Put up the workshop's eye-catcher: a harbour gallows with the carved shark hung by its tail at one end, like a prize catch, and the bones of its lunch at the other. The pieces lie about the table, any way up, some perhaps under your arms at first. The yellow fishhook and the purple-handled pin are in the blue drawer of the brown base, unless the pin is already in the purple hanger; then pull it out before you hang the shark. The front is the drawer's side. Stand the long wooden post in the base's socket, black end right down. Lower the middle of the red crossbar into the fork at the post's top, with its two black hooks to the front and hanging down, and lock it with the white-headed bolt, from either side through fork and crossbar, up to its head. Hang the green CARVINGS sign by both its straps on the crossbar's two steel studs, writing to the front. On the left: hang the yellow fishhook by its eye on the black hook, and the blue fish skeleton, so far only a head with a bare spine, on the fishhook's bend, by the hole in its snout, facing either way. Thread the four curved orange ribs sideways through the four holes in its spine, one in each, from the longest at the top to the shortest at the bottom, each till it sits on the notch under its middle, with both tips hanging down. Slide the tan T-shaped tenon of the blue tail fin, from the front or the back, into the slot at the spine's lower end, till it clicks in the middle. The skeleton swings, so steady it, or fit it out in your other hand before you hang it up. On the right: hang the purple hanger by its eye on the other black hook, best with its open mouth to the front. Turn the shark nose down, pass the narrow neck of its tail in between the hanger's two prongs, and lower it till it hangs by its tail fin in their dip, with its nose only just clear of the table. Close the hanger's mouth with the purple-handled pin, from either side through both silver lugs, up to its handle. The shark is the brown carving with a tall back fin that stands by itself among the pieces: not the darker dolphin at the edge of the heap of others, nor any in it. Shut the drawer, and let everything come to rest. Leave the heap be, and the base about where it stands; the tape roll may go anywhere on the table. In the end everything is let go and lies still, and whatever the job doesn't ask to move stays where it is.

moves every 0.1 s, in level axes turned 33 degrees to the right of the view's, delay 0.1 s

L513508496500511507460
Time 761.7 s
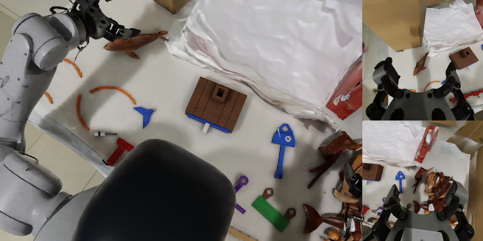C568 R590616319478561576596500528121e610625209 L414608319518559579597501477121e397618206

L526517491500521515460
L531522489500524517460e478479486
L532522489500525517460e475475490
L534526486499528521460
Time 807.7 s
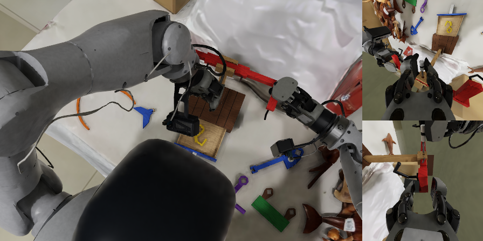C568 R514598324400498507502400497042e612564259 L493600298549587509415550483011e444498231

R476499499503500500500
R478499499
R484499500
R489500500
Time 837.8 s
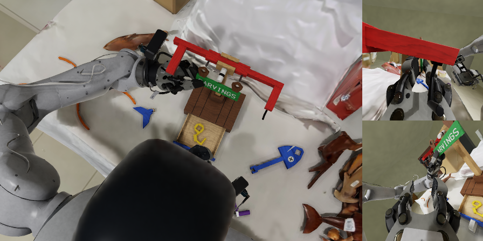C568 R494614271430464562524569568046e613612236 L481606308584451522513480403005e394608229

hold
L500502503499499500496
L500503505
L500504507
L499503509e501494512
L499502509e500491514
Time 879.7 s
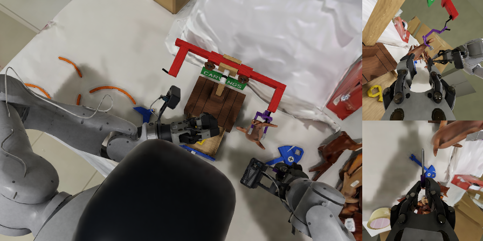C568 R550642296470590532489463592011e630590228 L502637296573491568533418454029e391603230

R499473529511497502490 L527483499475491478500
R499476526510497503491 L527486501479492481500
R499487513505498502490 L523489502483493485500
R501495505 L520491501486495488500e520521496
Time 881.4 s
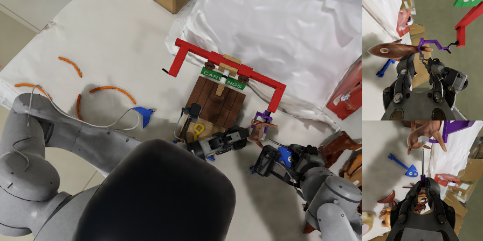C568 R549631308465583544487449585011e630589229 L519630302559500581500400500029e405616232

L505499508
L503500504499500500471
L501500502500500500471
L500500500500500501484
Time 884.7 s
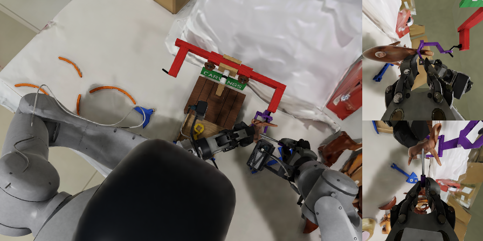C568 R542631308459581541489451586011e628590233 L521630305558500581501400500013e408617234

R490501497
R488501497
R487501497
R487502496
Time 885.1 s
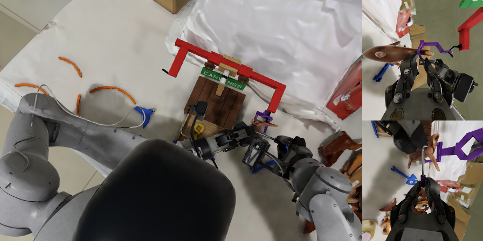C568 R539630308459581542489450586011e627591235 L521631305558500581501400500013e408617234

R488502496
R489502495
R489502495
R491502495499498501490e499498504
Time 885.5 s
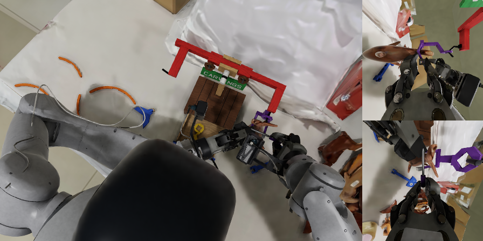C568 R535630308459581542490450586011e625592237 L521631305558500581501400500013e408617234

R491503495e499497503
R495503496
R497503496
R498503496
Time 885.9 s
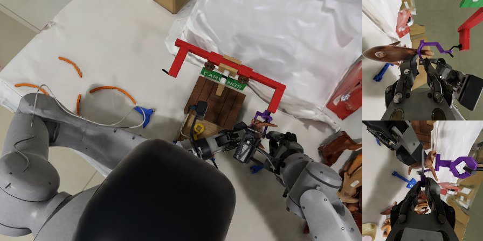C568 R534630308458581542489450586011e624592238 L521631305558500581501400500013e408617234

R498503497
R498503497
R498503497
R498503497
R498503497
R498503497
R498503497
R498503497
R498503497
R498503497
R497503497
R497503497
R497503497
R497503497
R498503496
R498503496
R497503497
R497503497
R498503496
R498503496
R498503496
R498503496
R497503496
R497503497
R498503497
R502504498
R506505499
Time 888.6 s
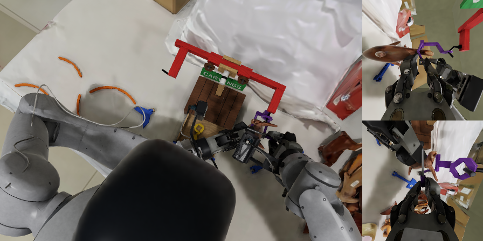C568 R533630307458581542489450586011e624591238 L521631305558501581501400500013e408617234

R512506501
R516507503
R520508505
R522508506
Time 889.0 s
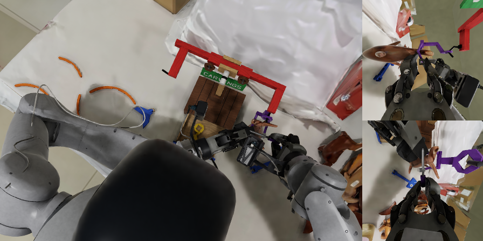C568 R536631308456580541488450586011e626590236 L521631305558501581501400500013e408617234

R523508507
R523508507500502498491
R522507505501503497491
R520505503501503496490
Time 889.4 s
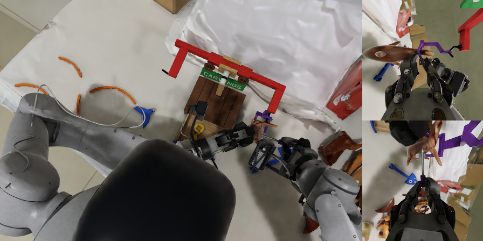C568 R543633310458581541489450586011e628589232 L521631305558501581501400500013e408617234

R514501497501503491490
R508496492502504487490
R500491492503503490490
R499491493503502492490
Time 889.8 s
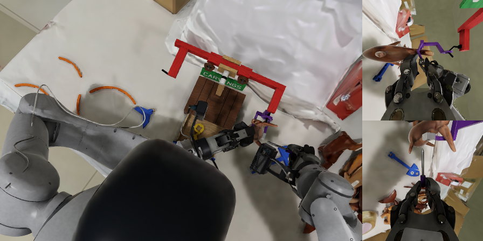C568 R549634308472585544486451586011e629588232 L521630305558500581500400500013e408617234

R500493495503502493490
R499494496503502494490
R499496499502501497490e499494506
R498496501e501493503
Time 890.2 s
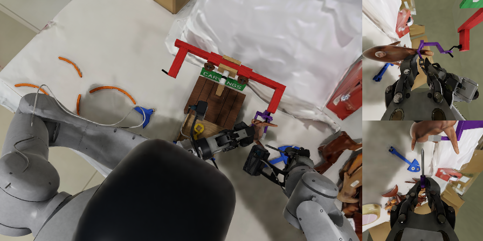C568 R549633305482586547484450585011e627588235 L521630305558500581500400500013e408617234

R501496503
R501497503
R501498502
R501498502
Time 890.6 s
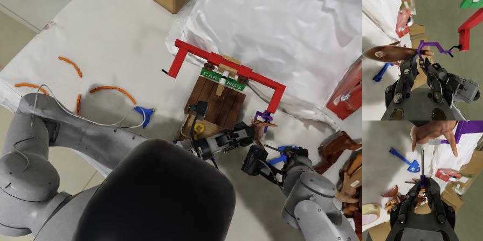C568 R549633305482586547483450585011e627587236 L521630305558500581500400500013e408617234

R501498502
R501497502
R501497502
R501498502
R501498502
R501498502
R501498502
R501498502
R501498504
R500498507500502500491
R499498510
R496498511500502500491
R497499507
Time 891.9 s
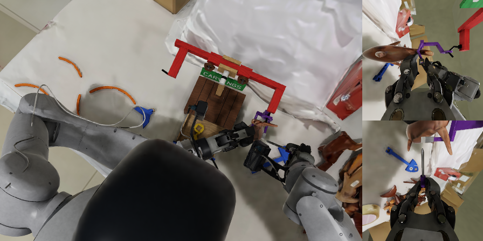C568 R549632308483586548486450585011e626587238 L521630305558500581500400500013e408617234

R497499503e499493505
R496500500e499492505
R495500500
R493500499
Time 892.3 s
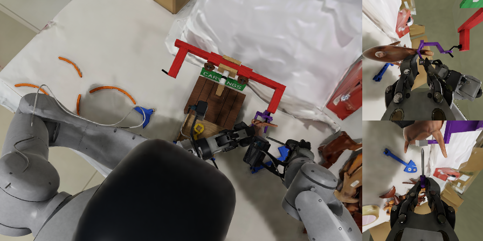C568 R547631309483586548486450585011e625586240 L521630305558500581500400500013e408617234

R491500498
R491500498
R491500498e497494507
R493499499e498491507
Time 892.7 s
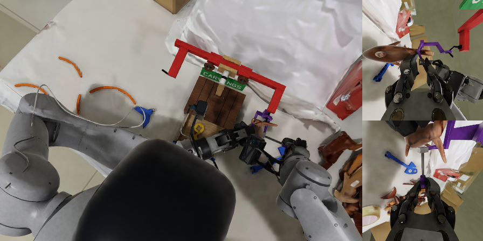C568 R545632309484586548487450585011e624586242 L521631305558500581501400500013e408617234

R495499500
R496499500
R498499500
hold
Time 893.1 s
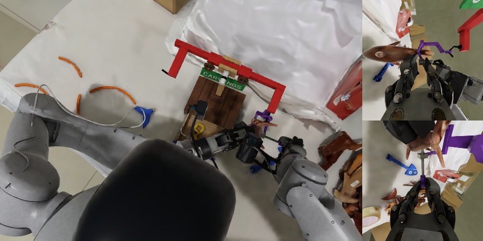C568 R543631309483586548486450585011e623584244 L521631305558500581501400500013e408617234

hold
R496500499
R493500499
R490500499
R489500498
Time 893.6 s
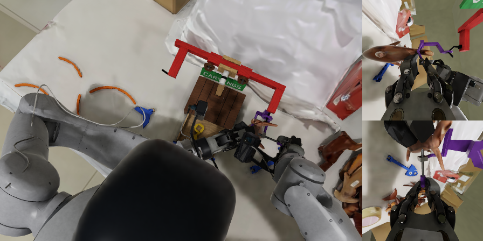C568 R542631308484586548486450585011e622584245 L521631305558500581501400500013e408617234

R489500498e495492510
R489499498e495490510
R491499499
R491500499
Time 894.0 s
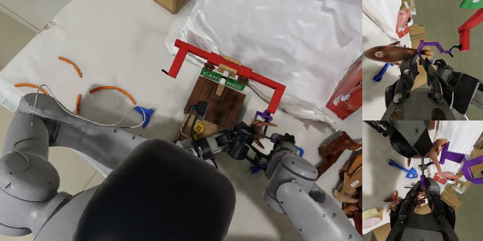C568 R537631307483586548486450585011e620583248 L521631305558500581501400500013e408617234

R491500499
R491500499e495491509
R493500499e496488508
R495499500
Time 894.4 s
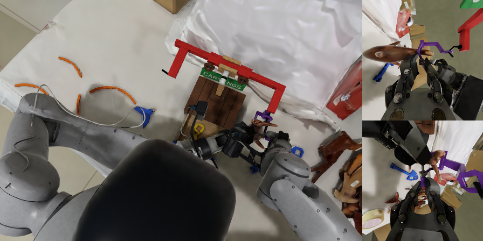C568 R534631307483586548486450585011e618581251 L521631305558500581501400500013e408617234

R497499500
hold
hold
hold
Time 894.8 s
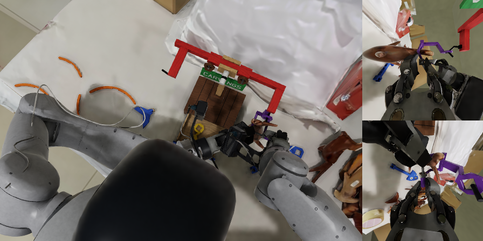C568 R533631307484586548486450585011e618580252 L521631305558500581501400500013e408617234

R499500500500500500524
R499500500500500500524
R499500500500500500518
hold
hold
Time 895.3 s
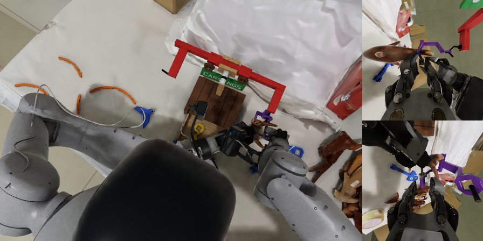C568 R533631307483586548486450585033e618580252 L521631305558500581501400500013e408617234

hold
hold
R503491495
R504481489
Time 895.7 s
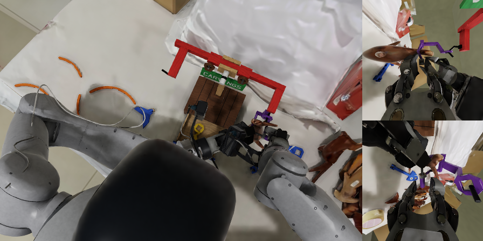C568 R533631306484586548486450586033e618579252 L521631305558500581501400500013e408617234

R504477489
R504479490e506480496
R517480502e513478487 L500500500500500500514
R531478513501501500500 L500500500500500500514
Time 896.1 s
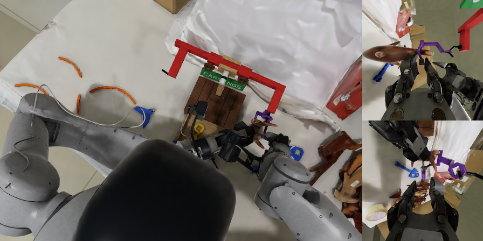C568 R535623302483586547486450586033e620575250 L521631305558500581501400500014e407617234

R536481517501503500500 L493500491500500500511
R532483516 L486500482
R519490509 L479511478491501508523
R507496504 L476519479483503516523
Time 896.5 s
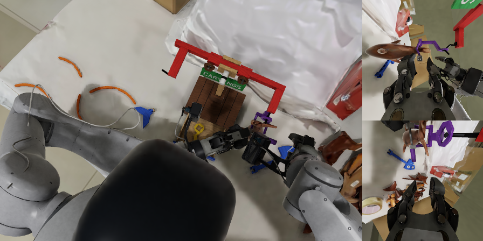C568 R547616308484586548487450586033e626570243 L517631300559503581503400502030e404615232

L478518487480504520514
Re501491499 L482517495478504521500
Re501490499 L483516498477504523500e498491511
L481518499476505525500e508495518
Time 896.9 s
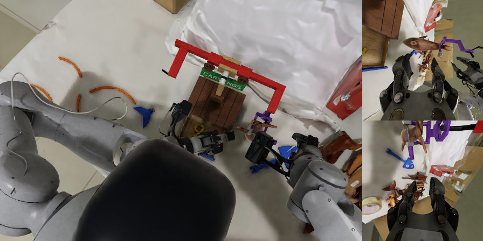C568 R547616308484586548487450585033e627569242 L509642293555548568534412533048e397608233

L482517500475504524500
L482517502475504524500
L484517502475504524500e523464555
L484518503476504524500e524430569
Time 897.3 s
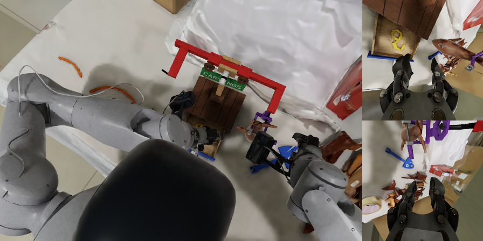C568 R548616308484586548487450585033e627568241 L501652290535586537564450558048e404604244

Re501493499 L480517505480504524500e527423562
Re501491499 L480512510486503521500
L485511505487503517500
L486511503487503516500e548429528
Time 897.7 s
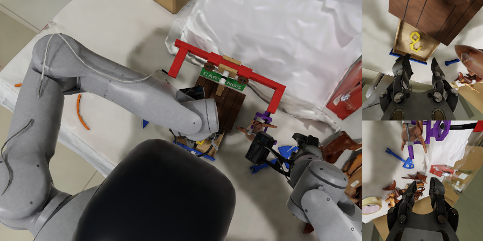C568 R548616308484586548487450585033e627566241 L496659288509599506577489563048e415579265

L488506507494502510500e532452515
L491500512501500505500
L496500503
hold
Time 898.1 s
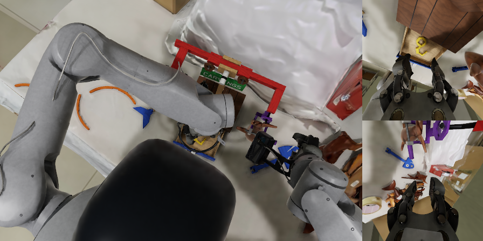C568 R548616308484586548487450585033e627566241 L493661289498600497578503562048e425564271

hold
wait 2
L496497490
L493493478
L490492472500512500500e490480496
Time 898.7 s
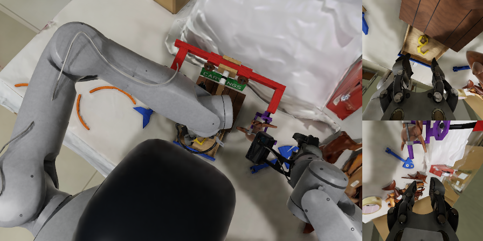C568 R548616308484586548487450585033e627566241 L492660287498600498578503563048e424562271

L488493472500523500500e490480495
L489498484500532500500
L493503494499537499500
L492504501499541500500e517472500
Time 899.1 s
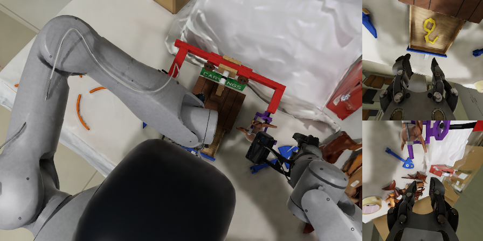C568 R548616308484586548487450585033e627566241 L489659278499600498595501533048e423554270

L492505500499543501500e522470499
L491505502500545501500e527469499
L490505504500543502500
L492504505500539502500
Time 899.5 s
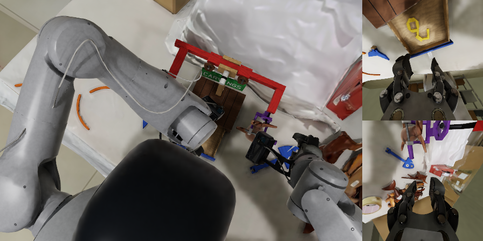C568 R548616308484586548487450585033e627566241 L488661277500600497596499473048e431543269

L496503506500538500500
L497502506500538500500
L498502507500537500500e508498500
L500502508500537500500e505502501
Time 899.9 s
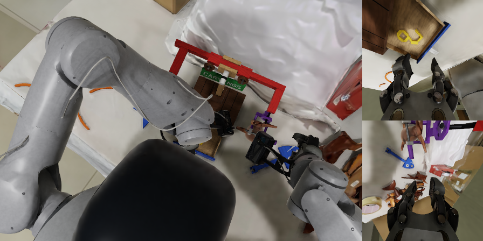C568 R548616308484586548487450585033e627566241 L487662279499600496565498424048e439537269

L503502507500537499500
L504501507500538500500
L504499509500538500500
L505498512500537499500e501504502
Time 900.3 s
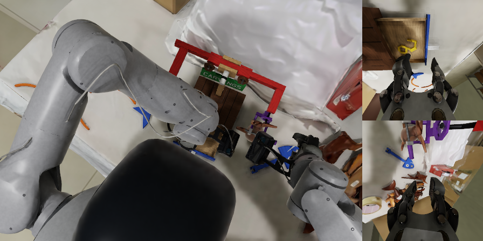C568 R548616308484586548487450585033e627566241 L488663281498600496512496401048e442537269

L506498512500537499500e497508503
L509499510499536498500
L509499509499536498500
L507499509500531499500
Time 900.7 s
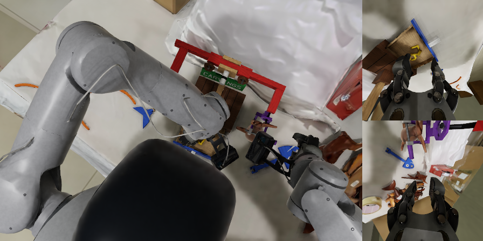C568 R548616308484586548487450585033e627566241 L491662286498600496457496410048e443539269

L507499507500527499500
L507499505499521499500e496509503
L506499504499517499500e496508503
L504500503500509499500
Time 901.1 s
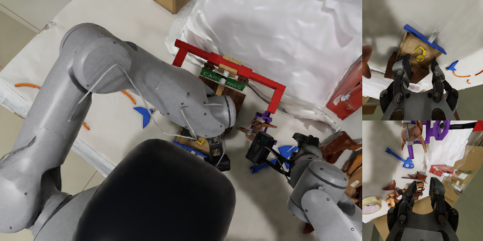C568 R548616308484586548487450585033e627566241 L493661288497600497426495433048e444541270

L502500502
L501500500
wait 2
L501512500
L500523500
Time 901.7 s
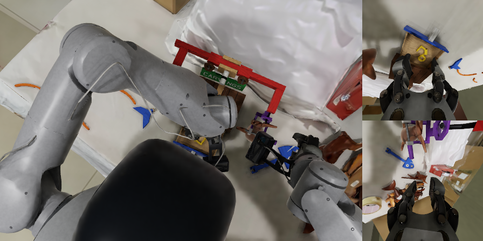C568 R548616308484586548487450585033e627566241 L493662289497600497423496436048e443542271

L499527498
L499526498
L500519498
L499512499
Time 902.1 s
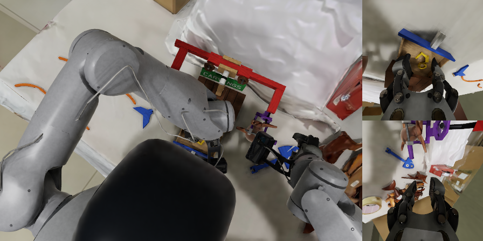C568 R548616308484586548487450585033e627566241 L493671289497600497423496436048e445549272

L500505500500499500460e506501500
L500502500500499500460e506498500
L498501500500500501465
L499501500500500501468
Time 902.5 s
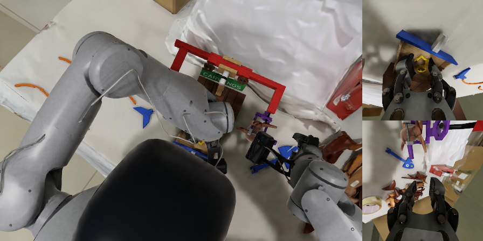C568 R548616308484586548487450585033e627566241 L493673288497600497423496436033e447550272

L499501500500500500468
L499501500500500500468
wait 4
L499489499
L499476498
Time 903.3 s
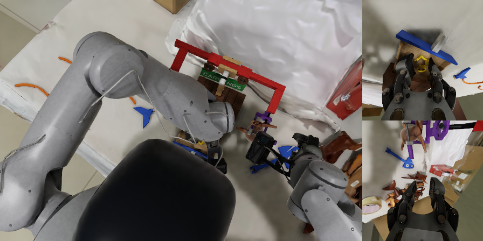C568 R548616308484586548487450585033e627566241 L493673288497600497423496436033e446548272

L497465492
L495462485
L491470469496489497490
L490478457492477495490
